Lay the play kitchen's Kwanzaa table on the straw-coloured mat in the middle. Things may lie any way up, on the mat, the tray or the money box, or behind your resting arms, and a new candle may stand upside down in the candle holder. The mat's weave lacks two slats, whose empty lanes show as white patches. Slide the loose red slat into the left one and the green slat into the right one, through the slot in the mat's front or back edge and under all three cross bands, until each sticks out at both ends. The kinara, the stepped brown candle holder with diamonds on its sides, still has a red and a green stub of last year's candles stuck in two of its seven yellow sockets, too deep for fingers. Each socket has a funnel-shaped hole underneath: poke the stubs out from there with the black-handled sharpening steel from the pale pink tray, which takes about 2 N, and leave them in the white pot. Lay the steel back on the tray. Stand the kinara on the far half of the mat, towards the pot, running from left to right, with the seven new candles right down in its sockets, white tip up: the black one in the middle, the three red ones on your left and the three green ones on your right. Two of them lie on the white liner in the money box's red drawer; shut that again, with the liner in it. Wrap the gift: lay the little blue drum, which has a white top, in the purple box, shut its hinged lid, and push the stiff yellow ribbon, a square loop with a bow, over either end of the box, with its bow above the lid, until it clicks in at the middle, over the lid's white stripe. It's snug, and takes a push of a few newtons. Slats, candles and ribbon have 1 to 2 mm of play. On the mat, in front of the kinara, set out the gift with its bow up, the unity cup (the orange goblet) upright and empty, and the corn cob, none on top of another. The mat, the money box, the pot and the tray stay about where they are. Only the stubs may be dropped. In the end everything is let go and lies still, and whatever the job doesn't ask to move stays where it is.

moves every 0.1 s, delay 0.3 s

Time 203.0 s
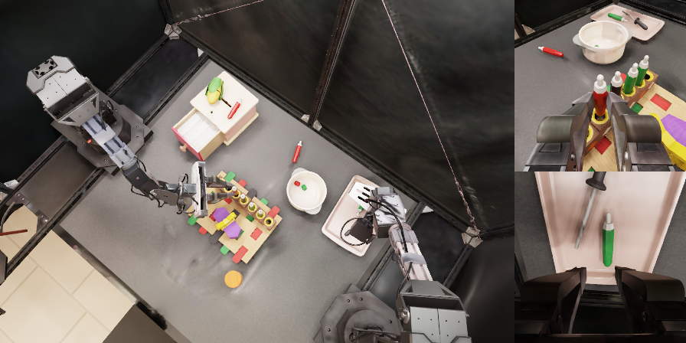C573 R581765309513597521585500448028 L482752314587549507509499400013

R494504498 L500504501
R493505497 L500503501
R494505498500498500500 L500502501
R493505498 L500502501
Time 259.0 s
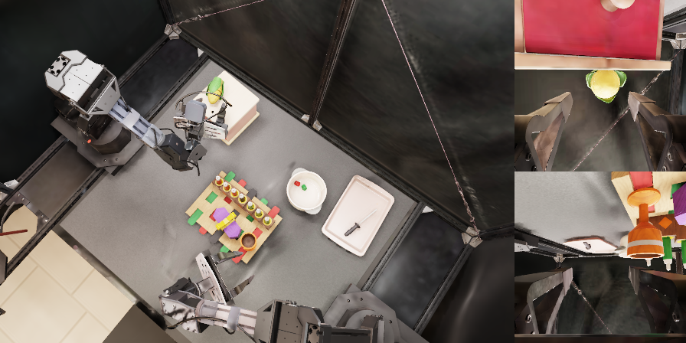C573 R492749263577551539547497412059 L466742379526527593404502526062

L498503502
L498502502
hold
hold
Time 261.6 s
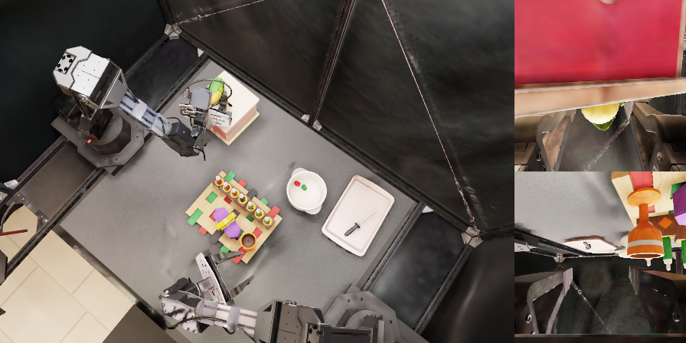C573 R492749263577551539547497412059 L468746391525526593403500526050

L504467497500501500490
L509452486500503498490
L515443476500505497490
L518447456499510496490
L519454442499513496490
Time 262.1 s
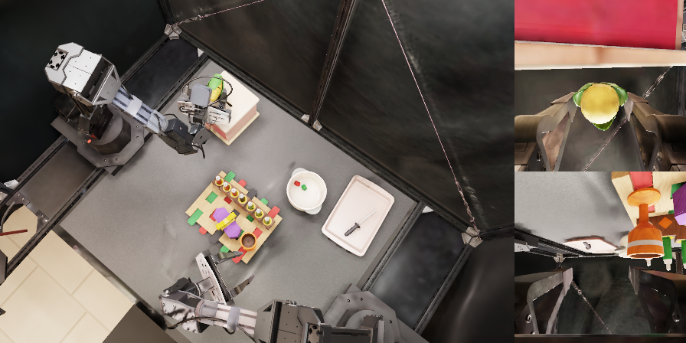C573 R492749263577551539547497412059 L468740390525526593404498527050

L516469430498516497490
L512480424498517498490
L507492422498518499490
L503501421498518499490
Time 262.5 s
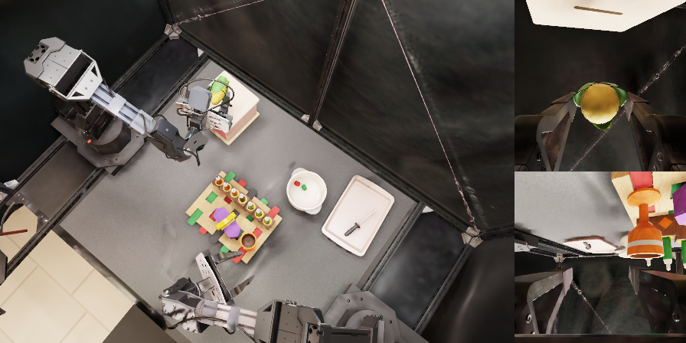C573 R492749263577551539547497412059 L474724373538525589408499540050

L497510421499518499490
L492515422499517499490
L487522426498517499490
L484528429498516499490
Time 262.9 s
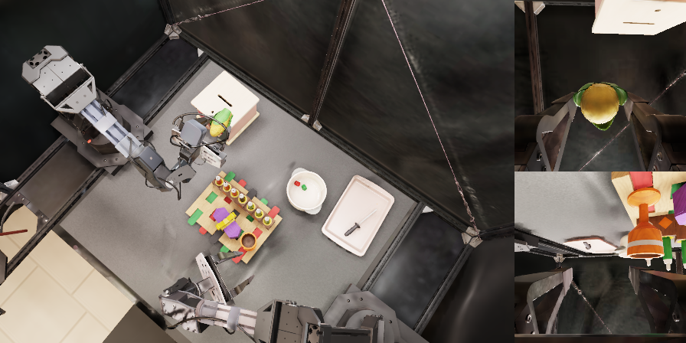C573 R492749263577551539547497412059 L475724351554526580417499556050

L481537435498515499490
L478542440498514499490
L479550453498512499490
L480556464499509500490
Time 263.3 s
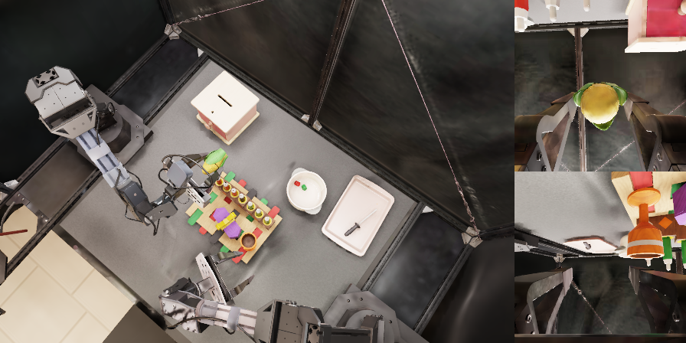C573 R492749263577551539547497412059 L470733327569526568430499571050

L486554479499506500490
L490548489499503501490
L495533495
L496521497
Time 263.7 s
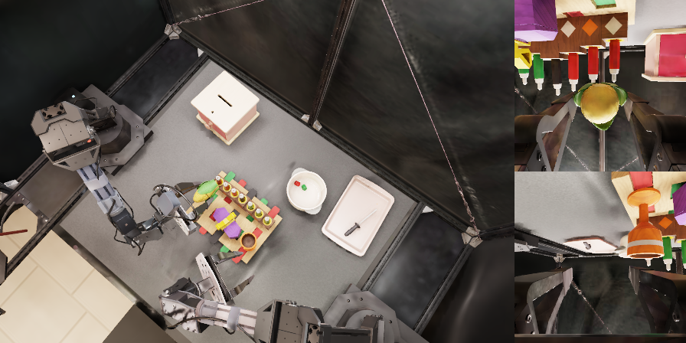C573 R492749263577551539547497412059 L463752313577526559439500580050

L498509496
L498503496
L498499495
L498498495
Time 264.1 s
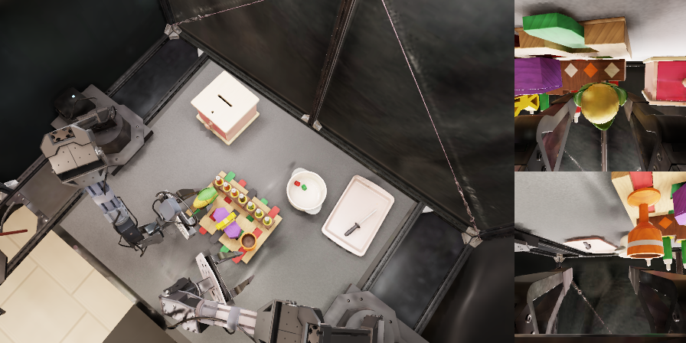C573 R492749263577551539547497412059 L461764312577526558440499580050

L498498495
L499498495
L500498497
L500498497
L500498499
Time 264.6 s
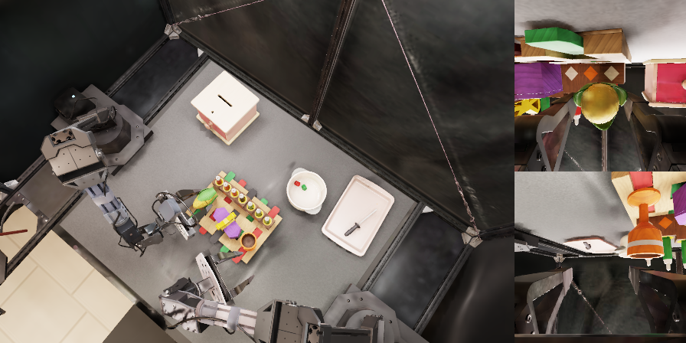C573 R492749263577551539547497412059 L461764312578527557441499581050

hold
L501498499
L501498499
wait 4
L500503500499501499490
L499507499499502498490
L499513499498502497490
L497520500499502497490
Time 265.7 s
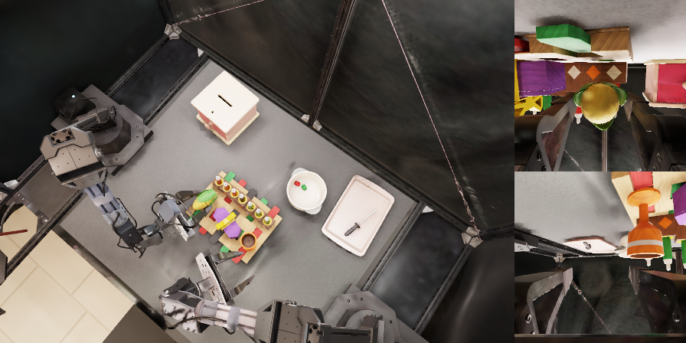C573 R492749263577551539547497412059 L461764311578527557441501581050

L497519502
L498515502
L498510502
L498508502
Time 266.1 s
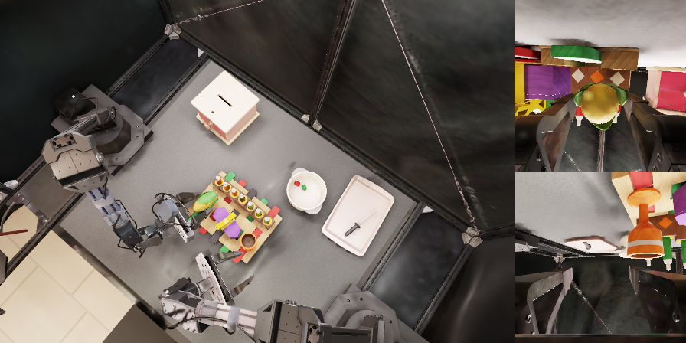C573 R492749263577551539547497412059 L461767310580525555442507581050

L499506503
L498506502
L498506502
L498506503
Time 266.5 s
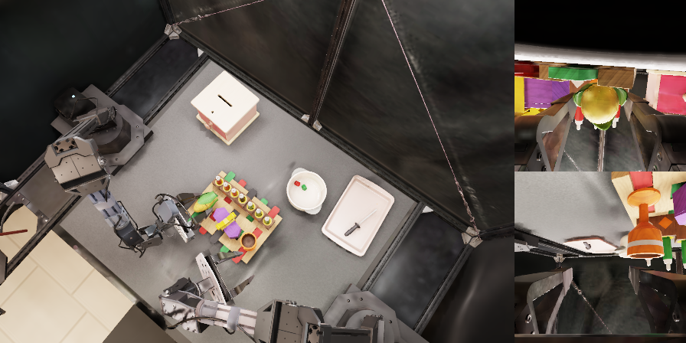C573 R492749263577551539547497412059 L460769310580525555442507581050

L499504502
L499502502
hold
hold
hold
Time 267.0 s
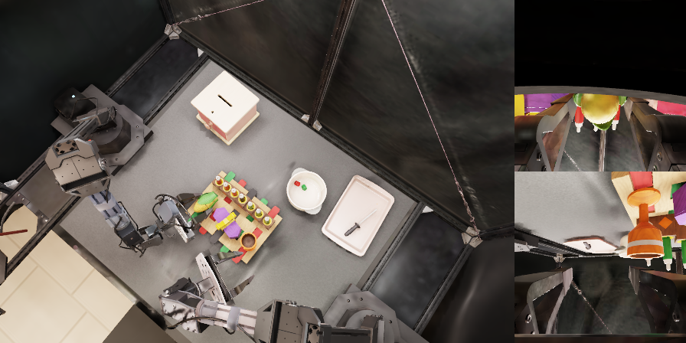C573 R492749263577551539547497412059 L460770310580525554443506582050

hold
hold
hold
L500500500499500500514
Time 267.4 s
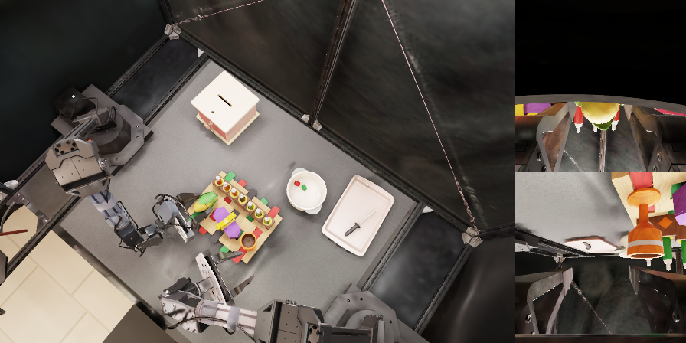C573 R492749263577551539547497412059 L460770310580525554443505582050

L500500500499500500513
L500500500500500500512
hold
hold
hold
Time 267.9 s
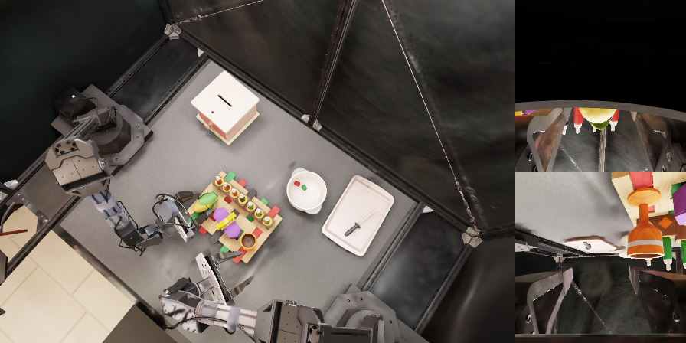C573 R492749263577551539547497412059 L460770311580525554443505582061

hold
L499497499
L498495498
L493489494
L490482492
L481476494
L475474498
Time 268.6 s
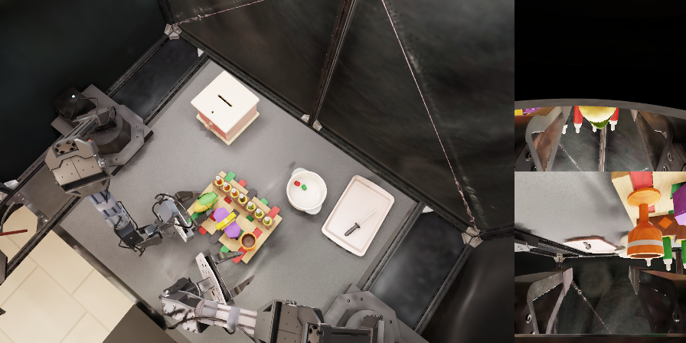C573 R492749263577551539547497412059 L460770310580525555443505582062

L468481510
L465488519
L472496521
L480500519
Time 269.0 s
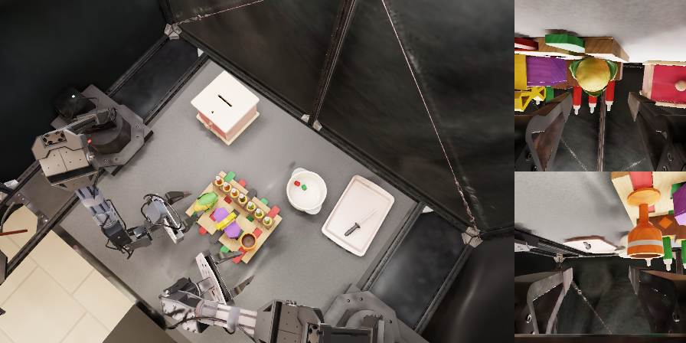C573 R492749263577551539547497412059 L453763309580525554443505582062

L489501512
L495500506
L498500502
hold
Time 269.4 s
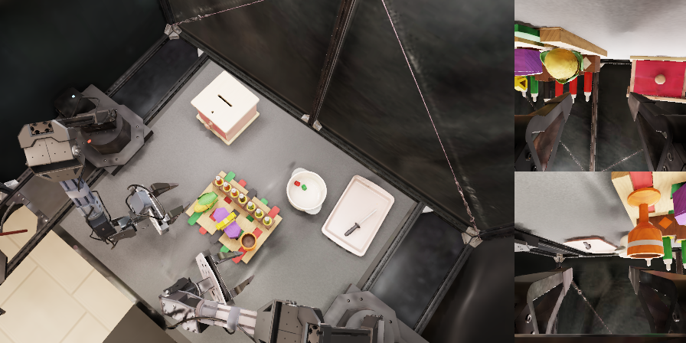C573 R492749263577551539547497412059 L444761315580525554443505582062

hold
hold
hold
hold
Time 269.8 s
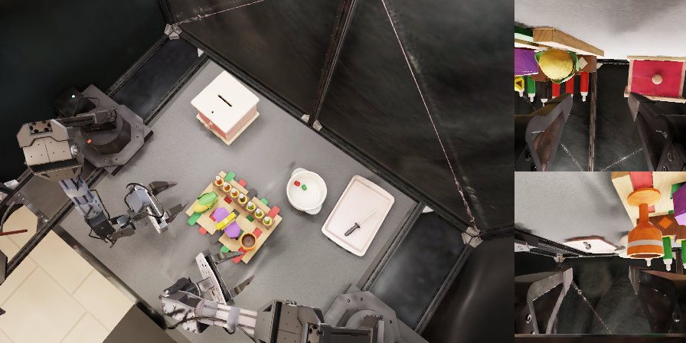C573 R492749263577551539547497412059 L443761316580525554443505582062

hold
hold
hold
hold
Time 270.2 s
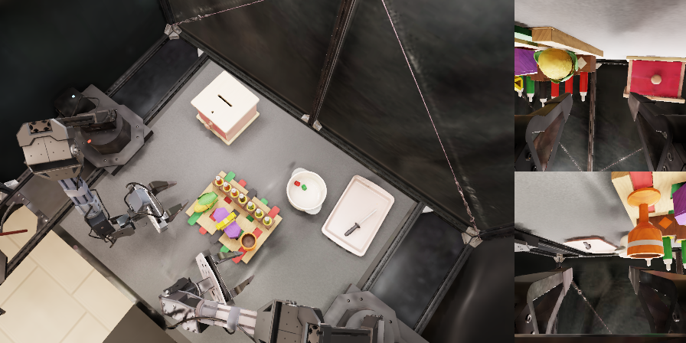C573 R492749263577551539547497412059 L443761316580525554443505582062

hold
hold
hold
hold
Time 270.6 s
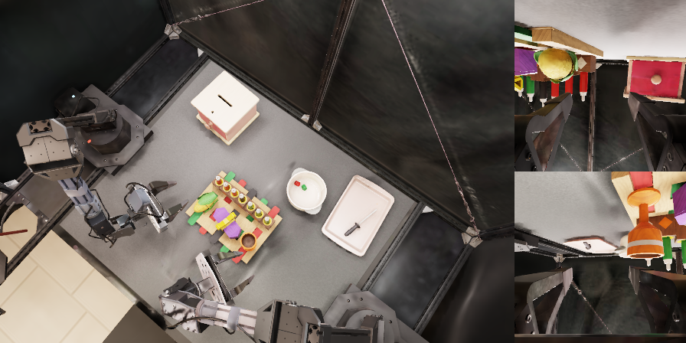C573 R492749263577551539547497412059 L443761316580525554443505582062

hold
hold
hold
hold
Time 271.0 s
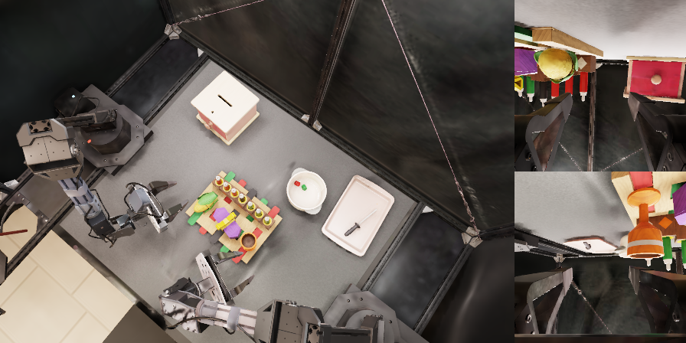C573 R492749263577551539547497412059 L443761316580525554443505582062

done
